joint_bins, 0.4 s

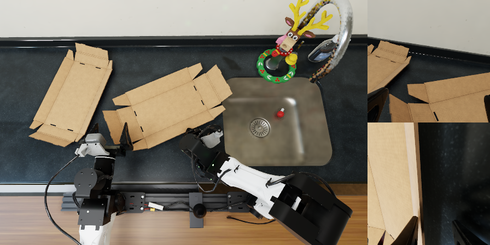R joints 53 87 29 10 21 111, 252 -13 34, 65 28 -71, -64 -29 -71, 32. L joints -2 1 1 -4 0 -4, 243 241 168, 100 -4 -8, -3 -100 7, 96. Camera 90 1 780, 26 1 -96, 0 -100 -1

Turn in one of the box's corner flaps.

128 128 128 128 128 128 87 128 128 128 128 128 128 255
